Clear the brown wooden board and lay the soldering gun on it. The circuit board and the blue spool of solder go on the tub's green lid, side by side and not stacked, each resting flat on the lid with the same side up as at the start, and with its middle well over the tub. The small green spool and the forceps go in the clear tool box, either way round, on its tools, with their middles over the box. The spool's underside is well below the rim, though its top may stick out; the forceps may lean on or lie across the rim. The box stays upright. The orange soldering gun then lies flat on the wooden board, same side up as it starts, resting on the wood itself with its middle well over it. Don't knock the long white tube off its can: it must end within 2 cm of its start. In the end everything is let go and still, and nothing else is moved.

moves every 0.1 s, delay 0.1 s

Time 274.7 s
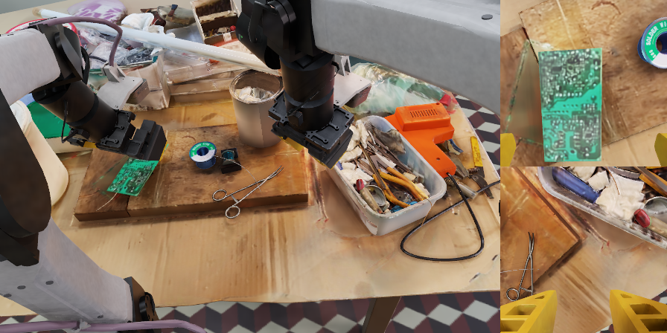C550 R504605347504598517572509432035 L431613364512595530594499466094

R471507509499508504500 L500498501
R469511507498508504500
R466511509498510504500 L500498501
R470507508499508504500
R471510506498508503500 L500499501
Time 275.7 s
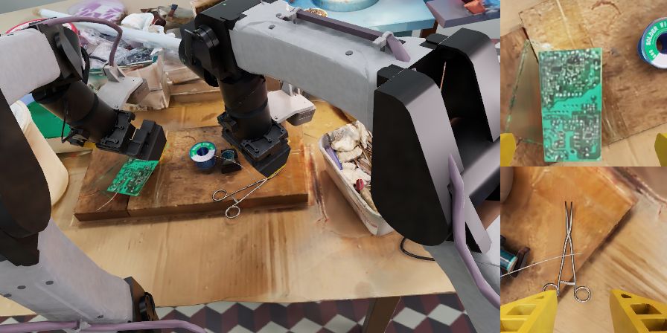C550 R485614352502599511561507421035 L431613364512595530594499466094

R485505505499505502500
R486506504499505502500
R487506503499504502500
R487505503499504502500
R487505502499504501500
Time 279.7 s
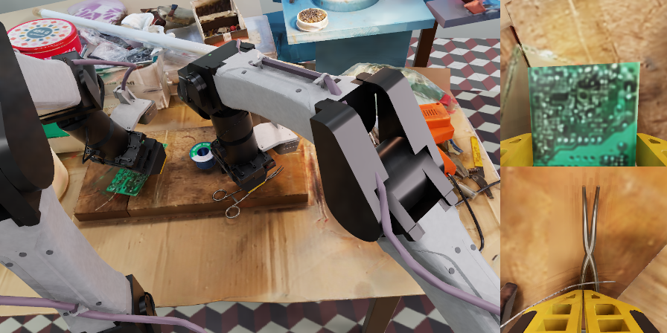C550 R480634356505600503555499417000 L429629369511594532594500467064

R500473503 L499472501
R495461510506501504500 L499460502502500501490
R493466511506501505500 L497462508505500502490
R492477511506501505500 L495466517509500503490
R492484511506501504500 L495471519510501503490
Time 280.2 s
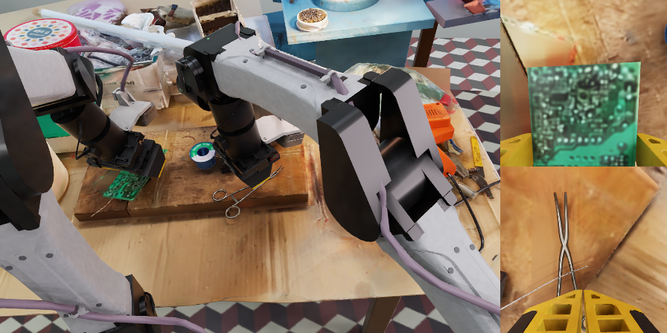C550 R482627354508600500555495417000 L430625364513596523594495467064

R493487510505501504500 L496474516509501502490
R493487510505501504500 L496474516509501502490
R494488509505500504500 L496474517509500502490
R495491507504500503500 L497478514508500502490
R497493504503500502500 L498487507505500501490
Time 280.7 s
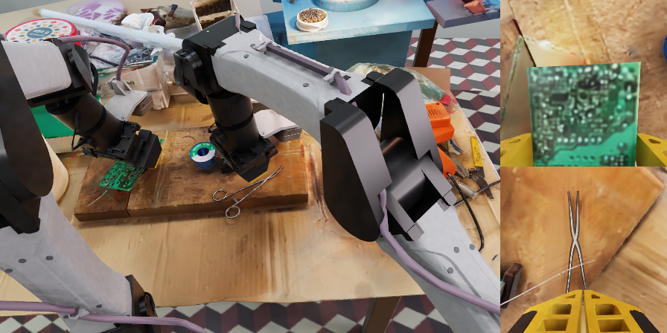C550 R482626355506600502555498417000 L429620368511595528594499466064

R498494504 L500495502
R498494503
R499494502
R499495502
R499495502
R500495501
R500495501
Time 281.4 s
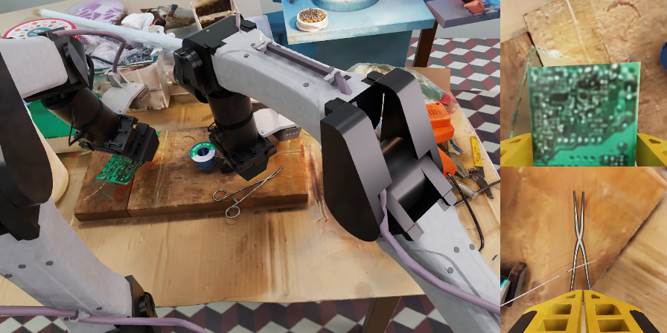C550 R481625356505600503555499417000 L429619368511595530594499466064

R500495500
R501495500
R501496500
R501497500
hold
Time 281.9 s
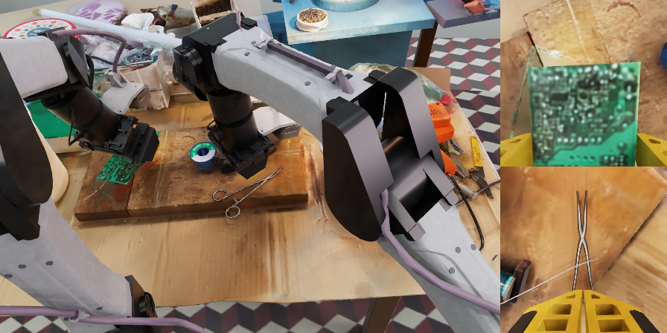C550 R481624356504600504555501417000 L429619368511595530594500466064

hold
R501502499
R500502499
R500502499
R500502499
R500502500
R500502499
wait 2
R500497488499500499540 L499496512501498500490
R499492477499499499540 L499491523501495500490
R501483468500499500527 L496491532500492500490
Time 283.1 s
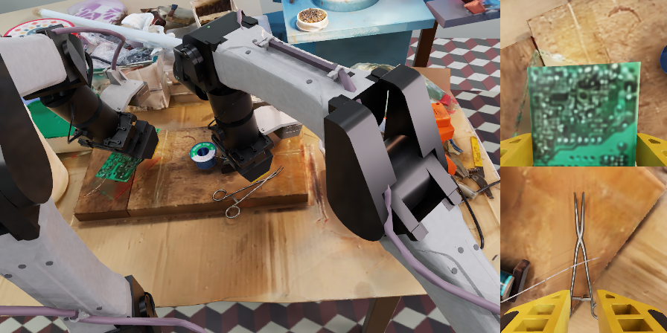C550 R483624354506600502555499417039 L428615372510593534595502468064

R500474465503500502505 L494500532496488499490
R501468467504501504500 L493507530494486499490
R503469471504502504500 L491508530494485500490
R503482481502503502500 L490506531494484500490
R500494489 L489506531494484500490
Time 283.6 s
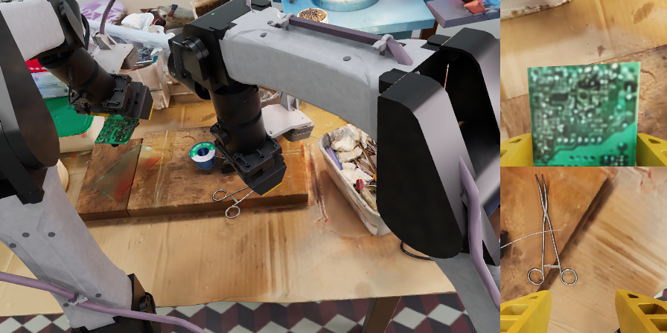C550 R484611343501600508555506417043 L425610387507593537598500481063

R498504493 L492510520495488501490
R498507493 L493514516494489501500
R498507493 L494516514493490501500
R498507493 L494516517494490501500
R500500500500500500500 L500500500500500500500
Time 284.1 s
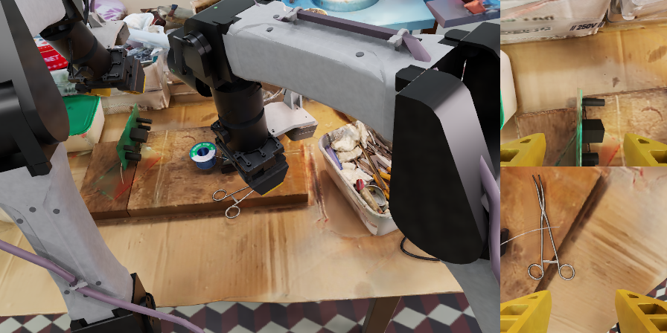C550 R484611342502600508554506416043 L422606397503592539600499494052

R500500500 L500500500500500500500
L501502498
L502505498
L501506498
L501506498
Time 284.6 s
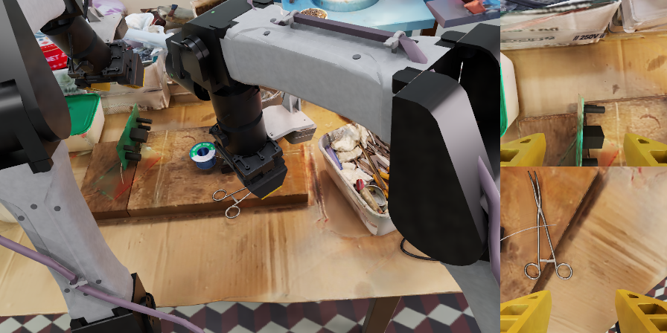C550 R484612342502600508554505416043 L422605398503592540600499494052

R501498501 L498513487501501503484
R501498501 L495521476504501505484
R501498501 L495529463506502507492
R501498501 L494532459506502508500
R500498500 L493535462504502508500
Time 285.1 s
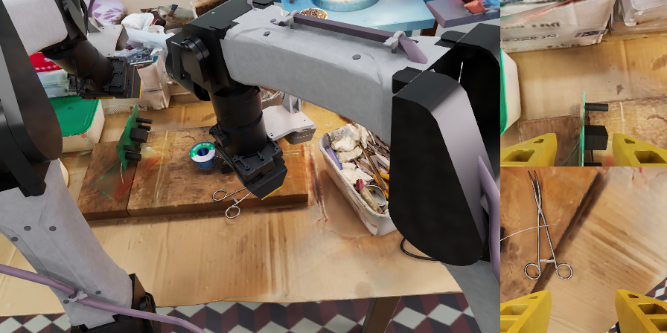C550 R484612342502600508554506416043 L422608392499585552600505492036

L493538466502502507500
L493539474498501505500
L494540480496500504500
L495535487496500503500
L496534488495500502500
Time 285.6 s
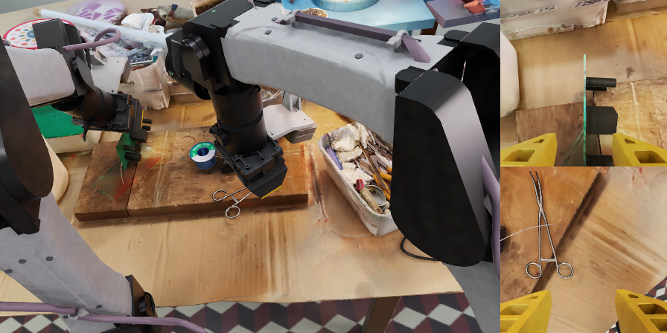C550 R484611342501600508554506416043 L421616386496581559599511490036

L497530490494500501500
L499527492494500501500
L499527492494500501500
L499527490493500501500
L500528489492500500500
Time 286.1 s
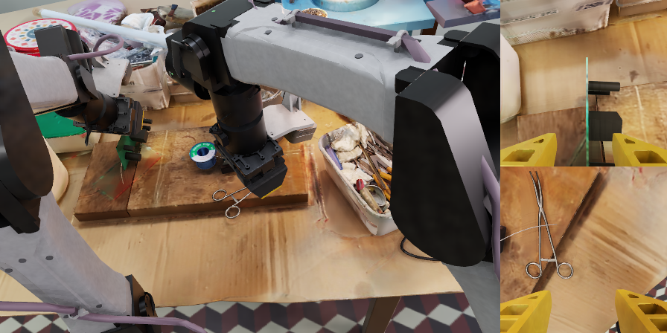C550 R484611342501600508554506416043 L421617387496579561599513490036

L500528488492500500500
L500528488492499500500
L500528488492499500500
L499523490493499500464
L499517493495500500464
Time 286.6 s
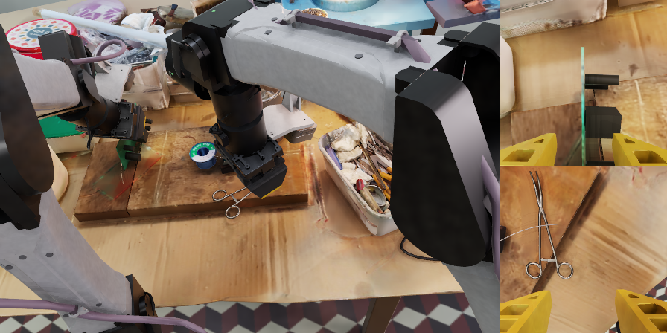C550 R484611342501600508554506416043 L422619387498580560599511489014

L497517492495499501487
L499520490493499500500
L500519490493499500500
L499519490494499500500
L499512492494499500500
L499505494495499500500
L499497492495499500500
L499488492495499500500
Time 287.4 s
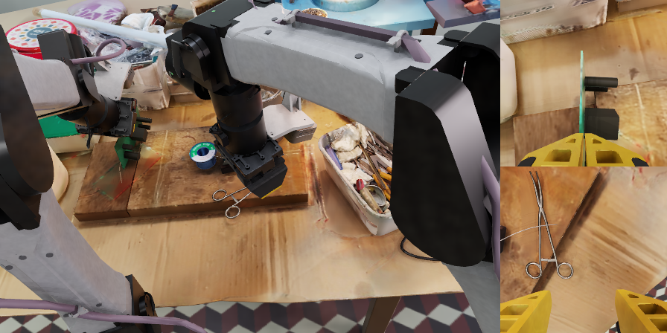C550 R484611342501600508554506416043 L421619387497580559599513489000

L499488494496499500500
L498488498
L498488501
L497489501
L497488501
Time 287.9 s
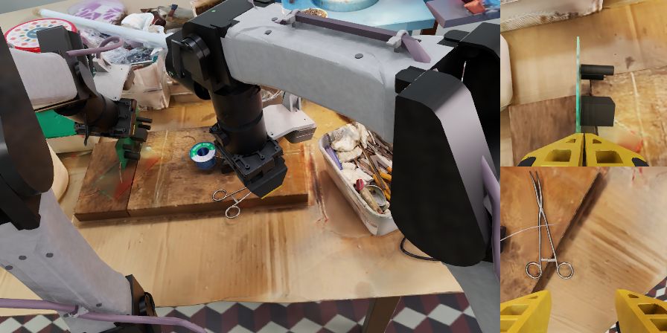C550 R484611342501600508554506416043 L421619384497584554599511488000

L498490501
L497490503503499502500
L498490504503499501500
L499490504503500501500
L500491504503500500500
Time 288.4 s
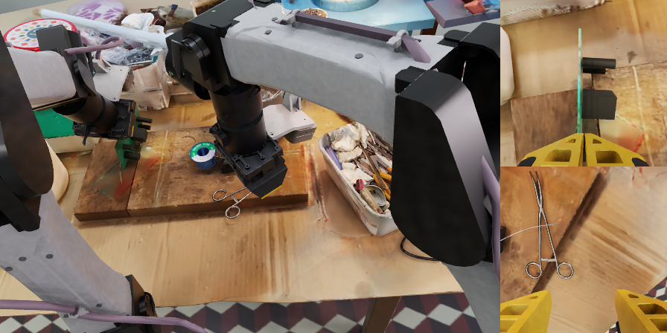C550 R484611342501600508554506416043 L421619383496585553599512489000

L500491505503500500500
L500493504
L500496503
L500498502
hold
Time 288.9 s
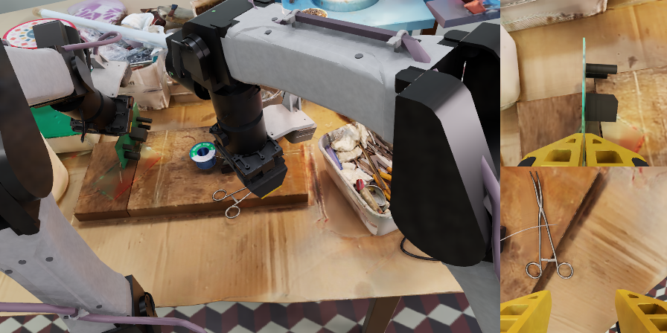C550 R484611342501600508554506416043 L420616384495583555599512489000

hold
hold
hold
L500501500500500500540
L501501500500500500540
L500501500500500500540
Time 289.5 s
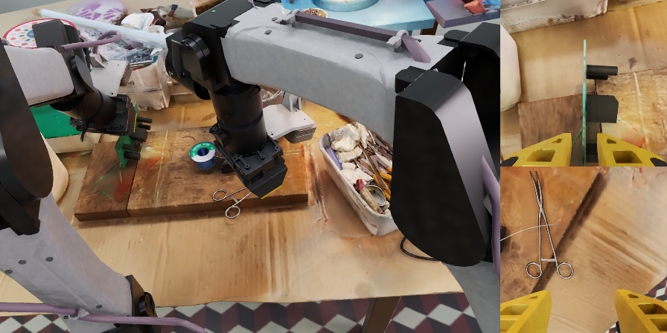C550 R484611342501600508554506416043 L420616384495583555599513489038

L500501500500500500527
L500501500500500500518
L501501500500500500505
hold
hold
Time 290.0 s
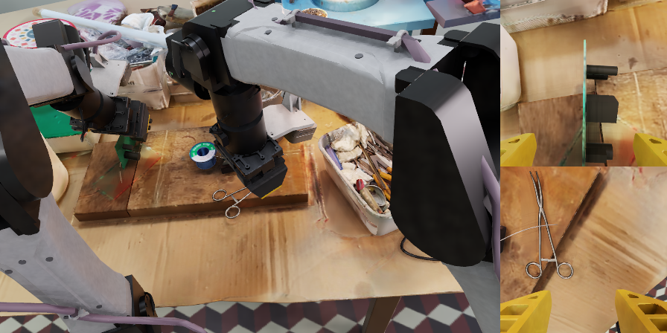C550 R484611342501600508554506416043 L420616385495583555599513489065

hold
L507503502495500497500
L514504505491500494500
L516509505488500493500
L517519504485500493500
L518523499485500493500
L519520498487500494500
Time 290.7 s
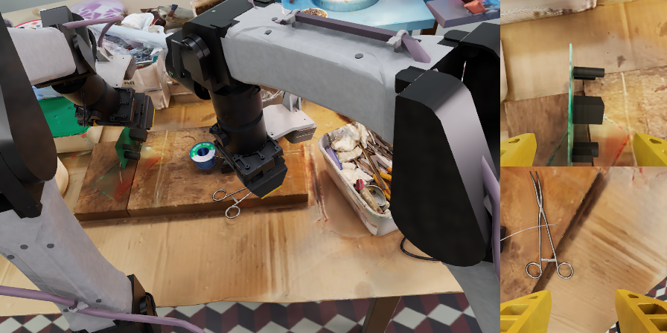C550 R484611342501600508554506416043 L424617386500589545599506489065

L522516494489500496500
L524514491491500497500
L523512491493500498500
L521511491494500499500
L521512490494499499500
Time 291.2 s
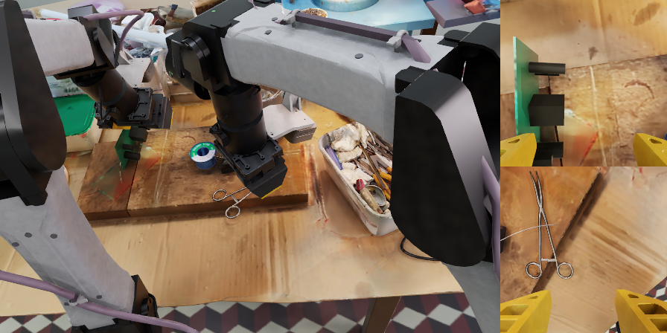C550 R484611342501600508554506416043 L432619385504592538599500488065

L521512488495499499500
L520509491496499500500
L519506494498499500500
L504494496498498500529
L489485495496496501529
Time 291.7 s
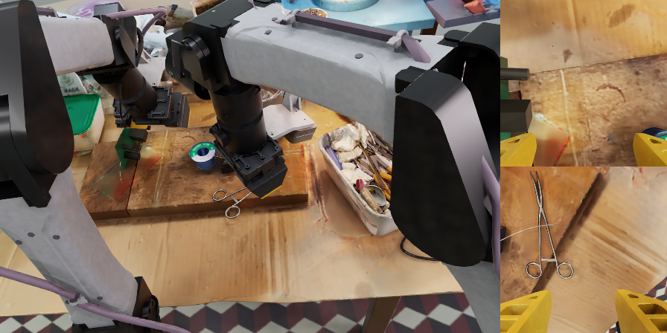C550 R484611342501600508554506416043 L441620385505593536599499488079

L481481496495497501514
L476479502498499501500
L483489502
L492499499498503501500
L499504497497503501500
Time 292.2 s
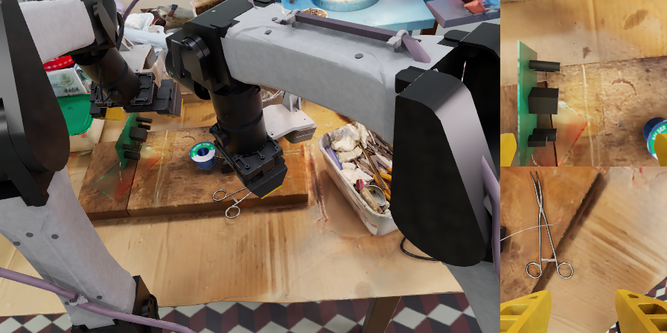C550 R484611342501600508554506416043 L434612385503594534600500492093

L500505497496503500500
L500505497497502500500
L500505498497502500500
L500506498497501500500
L500506499
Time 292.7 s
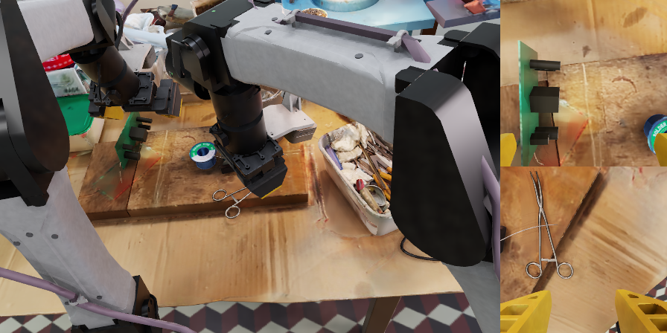C550 R484611342501600508554506416043 L434613384503594533600500490093

L500505500
L500502500
hold
hold
hold
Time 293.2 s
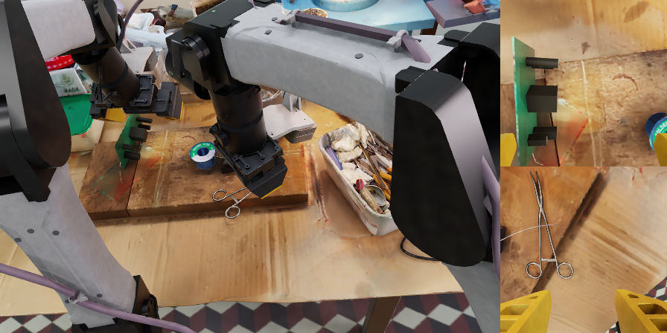C550 R484611342501600508554506416043 L434614384503595531599500490093

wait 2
L488502502
L476503505501499500500
L471512503500499500500
L476521500499501499500
L494525501500504499500
L508528499499506498500
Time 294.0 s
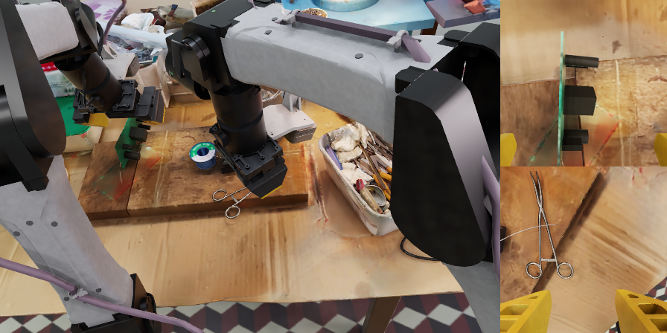C550 R484611342501600508554506416043 L423617386501595532600502493093

L517527494498505498500
L519526491497503497500
L522519491497503497500
L523514492497501498500
L523510493
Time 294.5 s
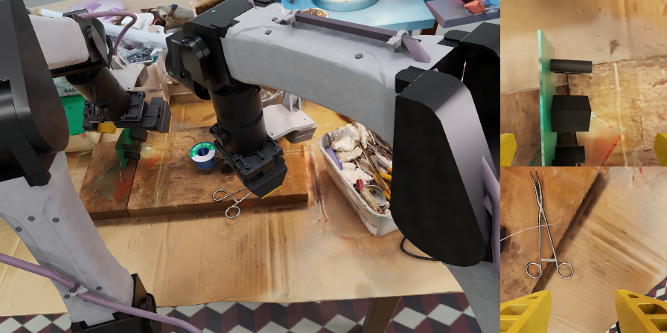C550 R484611342501600508554506416043 L428623386502595531599501488093

L523507492499499498500
L520504492
L519501491
L520499492
L521498490
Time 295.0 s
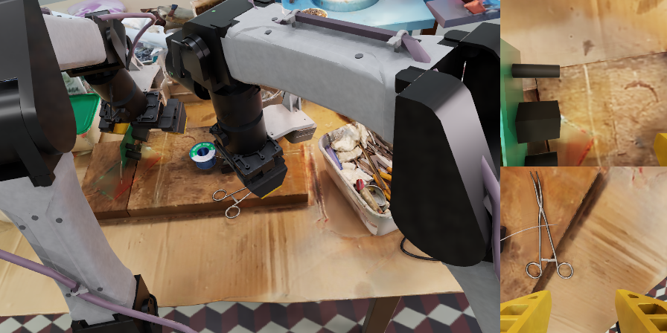C550 R484611342501600508554506416043 L435624386504595530599500488093

L521497490
L519496491
L514495492
L511496493
L510496493
